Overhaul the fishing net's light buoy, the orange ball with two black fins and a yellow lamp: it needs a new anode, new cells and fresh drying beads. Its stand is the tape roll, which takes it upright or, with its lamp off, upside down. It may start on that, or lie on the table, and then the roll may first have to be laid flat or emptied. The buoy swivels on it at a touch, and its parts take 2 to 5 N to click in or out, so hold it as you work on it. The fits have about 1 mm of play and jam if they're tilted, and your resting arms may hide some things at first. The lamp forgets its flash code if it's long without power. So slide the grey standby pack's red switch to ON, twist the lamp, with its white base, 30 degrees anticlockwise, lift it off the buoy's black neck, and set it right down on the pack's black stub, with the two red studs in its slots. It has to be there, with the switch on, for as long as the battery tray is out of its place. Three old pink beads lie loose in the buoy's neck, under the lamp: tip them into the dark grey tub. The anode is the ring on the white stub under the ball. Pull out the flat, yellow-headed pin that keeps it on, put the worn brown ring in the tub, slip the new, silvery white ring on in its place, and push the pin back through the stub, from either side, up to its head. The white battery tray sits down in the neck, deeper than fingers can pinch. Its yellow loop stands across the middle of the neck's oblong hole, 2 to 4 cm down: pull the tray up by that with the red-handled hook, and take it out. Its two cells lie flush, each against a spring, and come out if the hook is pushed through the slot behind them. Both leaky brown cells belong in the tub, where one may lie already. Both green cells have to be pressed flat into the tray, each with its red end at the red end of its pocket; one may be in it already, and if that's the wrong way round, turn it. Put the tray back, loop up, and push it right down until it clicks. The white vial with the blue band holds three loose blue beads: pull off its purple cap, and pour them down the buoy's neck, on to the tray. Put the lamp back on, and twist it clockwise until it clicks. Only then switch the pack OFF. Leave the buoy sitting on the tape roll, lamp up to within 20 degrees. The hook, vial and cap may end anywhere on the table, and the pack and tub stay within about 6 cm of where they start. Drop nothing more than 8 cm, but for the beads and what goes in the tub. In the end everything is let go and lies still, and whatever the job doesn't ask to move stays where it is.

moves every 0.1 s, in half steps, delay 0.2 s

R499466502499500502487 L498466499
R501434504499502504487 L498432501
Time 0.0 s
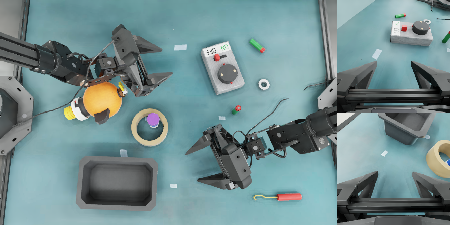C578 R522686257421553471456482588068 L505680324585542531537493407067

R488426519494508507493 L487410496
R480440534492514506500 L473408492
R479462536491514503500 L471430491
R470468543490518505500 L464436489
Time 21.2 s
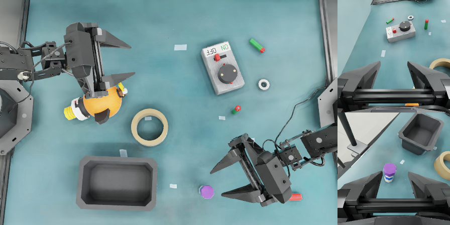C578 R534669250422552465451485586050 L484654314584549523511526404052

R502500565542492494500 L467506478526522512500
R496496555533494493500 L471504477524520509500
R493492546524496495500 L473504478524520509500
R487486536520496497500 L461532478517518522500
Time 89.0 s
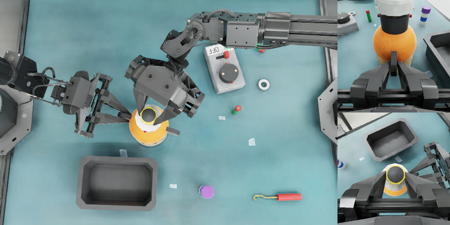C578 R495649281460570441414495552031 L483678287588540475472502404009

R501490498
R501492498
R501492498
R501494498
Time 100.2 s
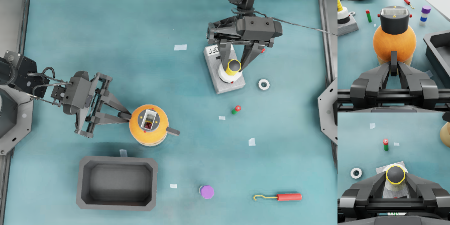C578 R546673316496572431400495501031 L483678287588540475472502404009

R500522500
R500520500
R501520498
R500520500
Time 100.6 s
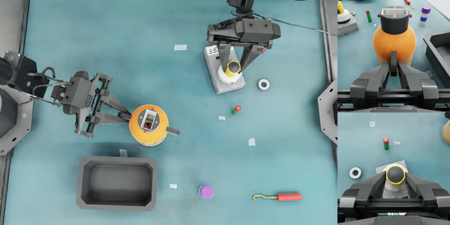C578 R546676316496572431400495501031 L483678287588540475472502404009

R500518500
R500500500
hold
hold
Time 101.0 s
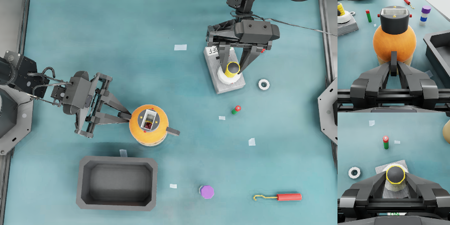C578 R546676316496572431400495501031 L483678287588540475472502404009

hold
R500502500500500500524
R500502500500500500524
R499500502500500500519
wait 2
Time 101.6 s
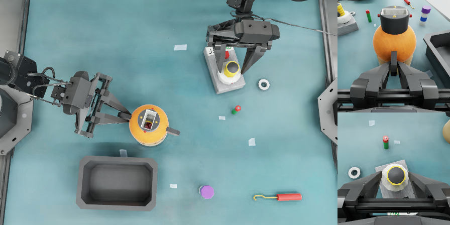C578 R546676316496572431400495501054 L483678287588540475472502404009

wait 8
R500476500 L500484500
R500454500 L500470500
R500430500 L502456501
R500414500 L504448501
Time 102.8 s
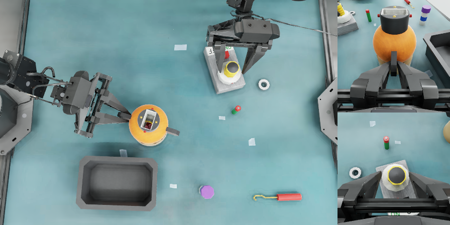C578 R547674316497571430400497501054 L482677287588541475472501404009

R500400500 L504436501502500494491
R500390500 L506428502504500493491
R500422500 L508426500510504486491
R501458498 L511430497516508480491
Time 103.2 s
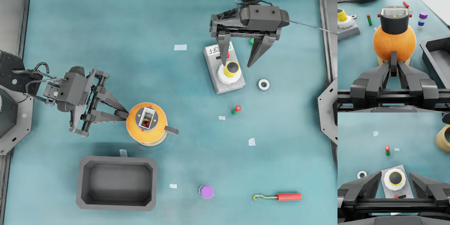C578 R547658316497571430400497501054 L481667286588541476472503404009

R498482499 L514436494524512476491
R498488499 L515438492527514473491
R498490499 L514444489530516469491
R498490499 L515444484529516467491
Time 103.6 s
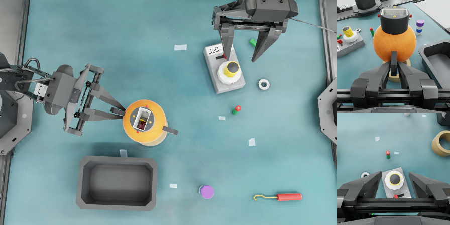C578 R547655316497571430400497501054 L481660286590534475467520408009

R498490499 L516450480527516466491
R498490499 L514456475526516468491
R498490499 L513466469526516470491
R498490499 L513476464525516472491
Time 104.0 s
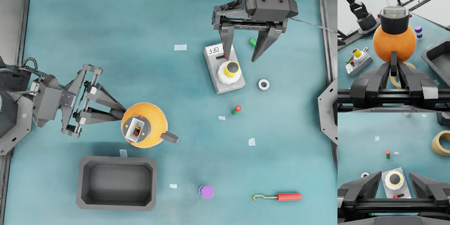C578 R547655316497571430400497501054 L483653283593524471464541417009

R498490499 L511488462525516472491
R498492499 L509496461525514472491
R498494499 L508504465525514472491
L507510469524514474491
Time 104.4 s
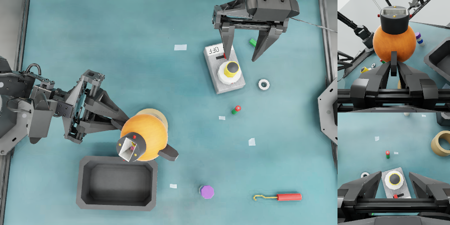C578 R547654316496572430400496501054 L484651277593514466465563431009

L505516476522514475491
L503518482517512478491
L502516486514510481491
L503512488511508484491
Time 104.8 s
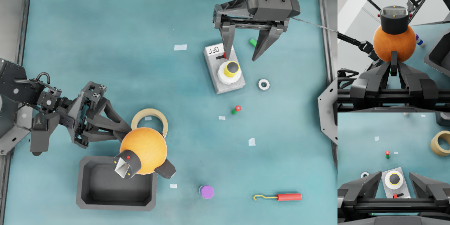C578 R547654317496572431400496501054 L485655273591506459470579447009

L504508493510508486491
L506506493510508486491
L507504496508506486491
L509502498508504486491
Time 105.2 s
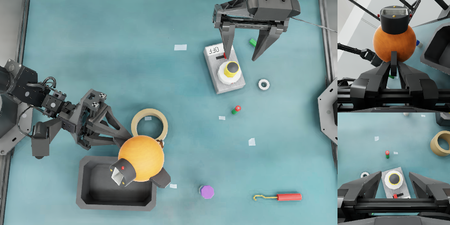C578 R547654317496572431400496501054 L484659270589504454473585455009

L508498500503502490491
L507494504500500494491
L507490504
L507490504
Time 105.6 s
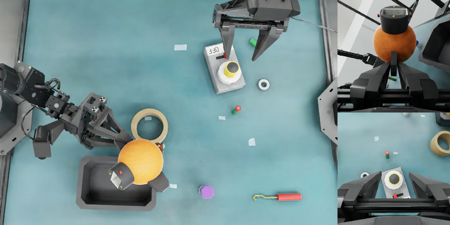C578 R547654317496572431400496501054 L485660270588503452475588459009

L507490504
L507490504
L507490504
L507492504
L507492504
L507490504
L508490502
L508490502
L507490504
L507490504
L507490504
L507490504
L507490504
L507490504
L507490504
L508490502
L505490504
L507490504
L507490504
L507490504
L507490504
L508488507512500489491
L508486507527500481491
L508484509534500477491
L508482509536500477491
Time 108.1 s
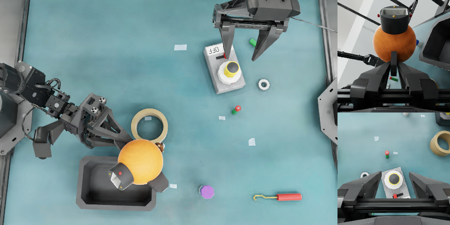C578 R547654317496572431400495501054 L485660270588502452479592466009

L510480507536500477491
L510476507536498475491
L508478507535498475491
L507478506535500475491
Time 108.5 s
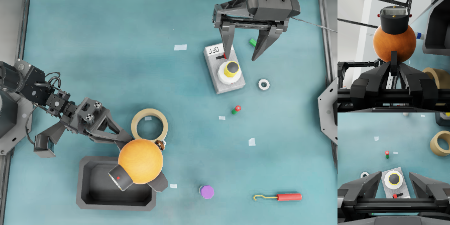C578 R547654317496572431400495501054 L485659271588503452493599493009

L506478502536500475491
L504476501536500475491
L503476497535498475491
L500478494535498475491
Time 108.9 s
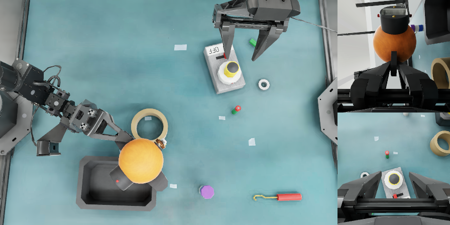C578 R547654317496572431400495501054 L485658271588503452505599515009

L494480484536500477491
L488480478535502479491
L486482475533502479491
L486482475533502479491
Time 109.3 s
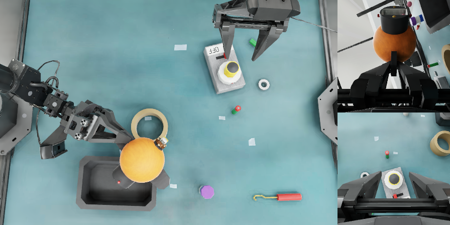C578 R547654317496572431400495501054 L484655269589502454520589541009

L486482477533500479491
L485484475535500479491
L485486473535502479491
L484486470535502479491
